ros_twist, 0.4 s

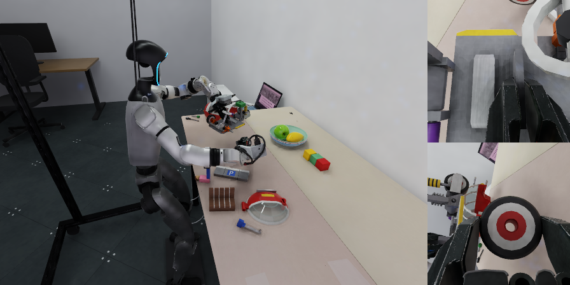R 382 -127 103, 55 82 -15, 18 -29 -94, 48. L 335 12 150, 34 -62 -71, -91 -42 -7, 6. Camera 69 -845 587, 20 83 -53, 97 -23 0

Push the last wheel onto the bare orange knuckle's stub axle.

right_twist: {linear: {x: -0.056, y: 0.014, z: 0.049}, angular: {x: 0.44, y: -0.07, z: 0.25}}
right_gripper: {position: 0.004}
left_twist: {linear: {x: 0.000, y: 0.000, z: 0.000}, angular: {x: 0.00, y: 0.00, z: 0.00}}
left_gripper: {position: 0.000}
